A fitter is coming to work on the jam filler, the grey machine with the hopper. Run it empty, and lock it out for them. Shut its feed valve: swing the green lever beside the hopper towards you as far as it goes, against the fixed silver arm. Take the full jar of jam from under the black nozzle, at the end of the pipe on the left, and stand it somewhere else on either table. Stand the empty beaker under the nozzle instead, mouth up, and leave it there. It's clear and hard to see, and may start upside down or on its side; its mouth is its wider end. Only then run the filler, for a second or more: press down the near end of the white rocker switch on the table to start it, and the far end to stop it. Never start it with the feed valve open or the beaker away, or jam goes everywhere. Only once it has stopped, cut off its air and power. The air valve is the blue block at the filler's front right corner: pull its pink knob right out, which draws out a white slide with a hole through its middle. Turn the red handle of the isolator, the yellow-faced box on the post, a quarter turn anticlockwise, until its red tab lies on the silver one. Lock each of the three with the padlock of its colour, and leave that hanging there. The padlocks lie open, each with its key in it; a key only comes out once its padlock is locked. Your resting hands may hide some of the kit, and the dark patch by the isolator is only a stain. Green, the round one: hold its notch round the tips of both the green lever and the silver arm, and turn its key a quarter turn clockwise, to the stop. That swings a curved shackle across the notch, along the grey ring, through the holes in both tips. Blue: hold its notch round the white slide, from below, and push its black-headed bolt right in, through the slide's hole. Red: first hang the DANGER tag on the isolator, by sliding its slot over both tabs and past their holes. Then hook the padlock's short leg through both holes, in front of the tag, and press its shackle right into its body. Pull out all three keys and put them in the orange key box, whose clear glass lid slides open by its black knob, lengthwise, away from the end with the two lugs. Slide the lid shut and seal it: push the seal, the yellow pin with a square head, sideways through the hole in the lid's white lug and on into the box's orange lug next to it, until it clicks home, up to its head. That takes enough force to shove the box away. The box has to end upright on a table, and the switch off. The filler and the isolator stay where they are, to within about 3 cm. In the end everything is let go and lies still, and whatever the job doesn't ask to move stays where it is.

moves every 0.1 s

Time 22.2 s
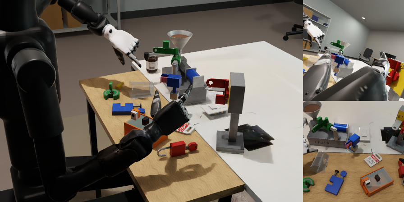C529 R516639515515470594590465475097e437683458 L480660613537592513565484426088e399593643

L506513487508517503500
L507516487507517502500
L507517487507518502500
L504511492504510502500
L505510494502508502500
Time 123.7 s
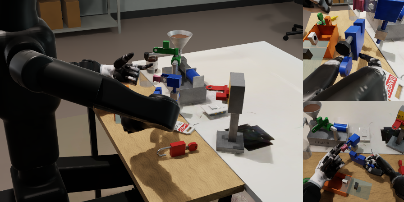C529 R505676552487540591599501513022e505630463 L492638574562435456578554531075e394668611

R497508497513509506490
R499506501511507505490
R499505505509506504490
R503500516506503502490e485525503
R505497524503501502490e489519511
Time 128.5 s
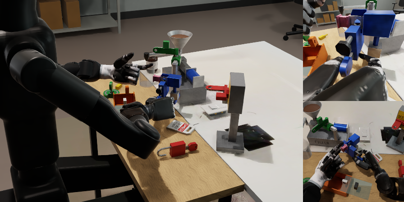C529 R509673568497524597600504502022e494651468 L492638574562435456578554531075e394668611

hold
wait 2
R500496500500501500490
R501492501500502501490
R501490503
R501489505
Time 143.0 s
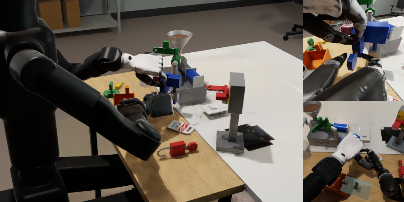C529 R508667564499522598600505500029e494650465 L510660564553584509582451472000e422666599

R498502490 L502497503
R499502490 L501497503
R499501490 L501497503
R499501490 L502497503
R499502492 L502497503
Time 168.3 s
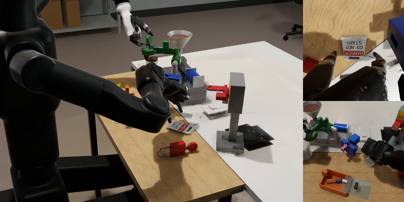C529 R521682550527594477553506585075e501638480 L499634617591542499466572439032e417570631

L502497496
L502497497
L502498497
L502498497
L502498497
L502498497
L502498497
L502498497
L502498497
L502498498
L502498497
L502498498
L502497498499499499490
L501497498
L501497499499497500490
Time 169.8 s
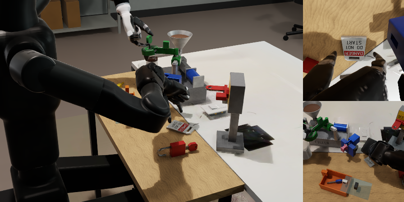C529 R521682550527594477553506585075e501638480 L499634617591541500467572439032e417570631

L501497498499497500490
L501497498500497499490e496503503
L501497499e496504504
L501497499499498499490
L501498499499497500490
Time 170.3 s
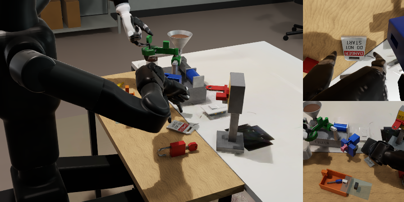C529 R521682550527594477553506585075e501638480 L499634616591541504470572437032e415571632

L501498499499497500490
L501497499500497500490
L501497499
L501496500500498499490
L501496500500497499490
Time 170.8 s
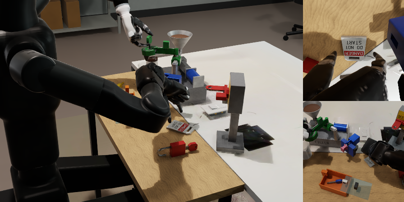C529 R521682550527594477553506585075e501638480 L499634616591542507472572436032e415570632

L501495500
L501495500
L501495500500498500490
L500495500
L500496500500498499490
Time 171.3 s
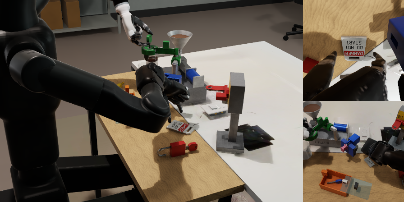C529 R521682550527594477553506585075e501638480 L499633616590542509473572436032e415569631

L501497500
L501497501500497499490
L501496501
L501496501
L500497501500498500490
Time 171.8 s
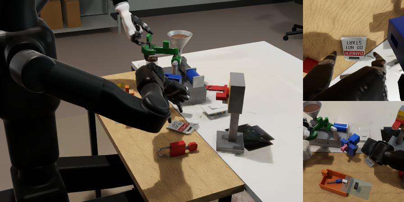C529 R521682550527594477553506585075e501638480 L499633616590541511475572435032e414569631

L500497501
L500498501
hold
hold
hold
L499501502500498500490
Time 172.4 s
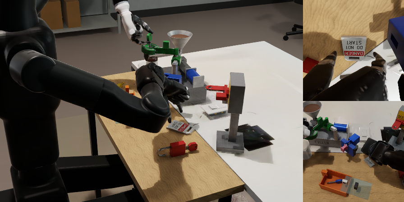C529 R521682550527594477553506585075e501638480 L499632616590541512476572434032e414568631

L499501502500497500490
L499501502500497500490
L499501502500497501490
L499501502500496501490
L499501502501497500490
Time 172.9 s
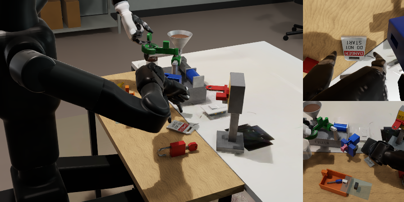C529 R521682550527594477553506585075e501638480 L499631616590541516479571433032e414568631

L498502502501497500490
L498502503501497501490
L499502503500497501490
L498503503500497501490
L498503503501497501490
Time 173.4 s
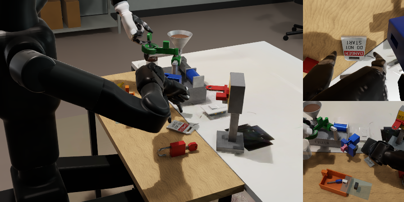C529 R521682550527594477553506585075e501638480 L499631615589541519482571432032e414567631

L498502503501497501490
L498502503
L498501502
L498501502500497500490
L499501502
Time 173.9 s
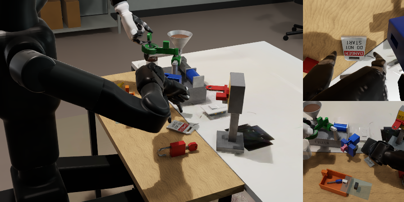C529 R521682550527594477553506585075e501638480 L499631615589541521483572432032e414567631

L499501502
L499501502500498501490
L499500502
L499501501500498501490
L498502500500498501490
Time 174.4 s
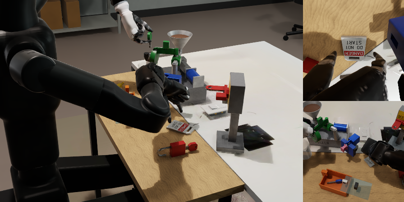C529 R521682550527594477553506585075e501638480 L499631616588541523485572432032e414566630

L498501500500498501490
Le502494496
Le502495496
hold
hold
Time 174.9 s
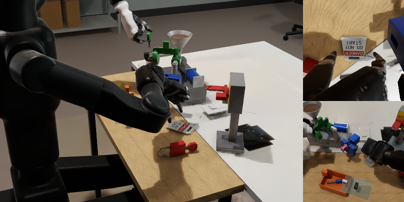C529 R521682550527594477553506585075e501638480 L499631617587542525486571432032e414565630

hold
hold
hold
hold
hold
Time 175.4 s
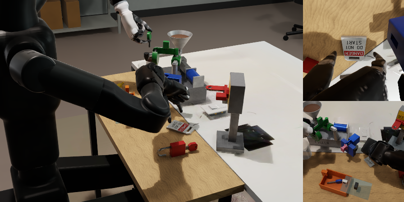C529 R521682550527594477553506585075e500639480 L499631616587541525486571432032e413565630

R502509498 L489498503
R504518497500499500500 L477496505
R504520495 L475497504499498500490
R503518494e490519496 L478499502498496501490
R503515495e489519496 L483506491495494504490
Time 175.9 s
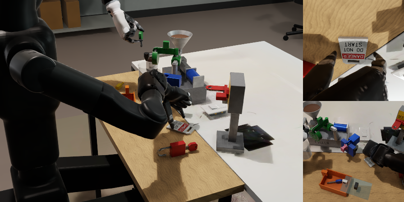C529 R524688548528593476552506585075e499643478 L490630615586544526487569429032e407564632

R500518496 L486511482492492506490
R499512498500500501460 L485517477490491508490
R499504499500500500460 L484520475489490508490e509495494
R499502499499500501460 L490514483493494505490e509492493
R500502499499500500460e494508500 L489516484494495506490
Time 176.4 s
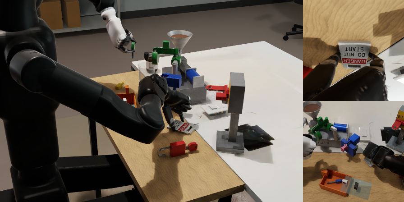C529 R524691548528593477552506585059e497646478 L483638606576558531492554416032e408563630

R500501499499500500460e493510501 L488517478491492507490
R497503499 L489516481493495506490
R498502499 L489518481492495506490
L488522477489492507490
L489519480492495506490e512506498
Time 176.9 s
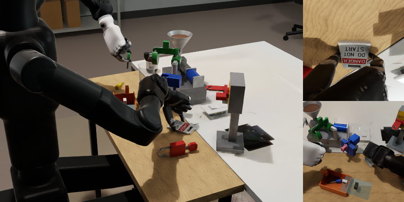C529 R524691548527594477552506585059e495648478 L479645595566569529499540408032e412565630

L490521480492495506490e514508498
L490524477490492507490
L491522480491495506490
L492521481492496506490
Re496505500 L493520482492494505490
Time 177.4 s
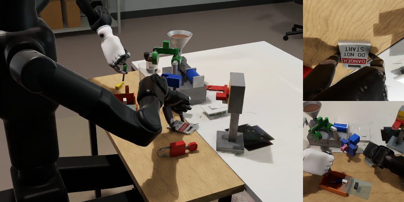C529 R524691548527593477552506585059e495648478 L476654586556579526507526404032e418570630

Re496506500 L493519482492496505490
L493516486493497505490
L497510492496498503490
L498508493497498502490
L498508493497498502490
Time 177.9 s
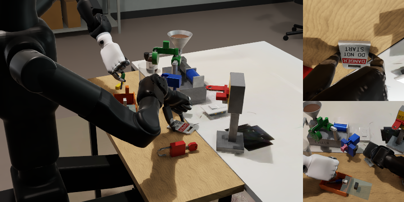C529 R524691548527594477552506585059e494649478 L474660581551584521511518402032e422575630

L497508493497498502490
L497508494497498502490
L498507494497499502490
L498507494497499502490
L498506494497499501490
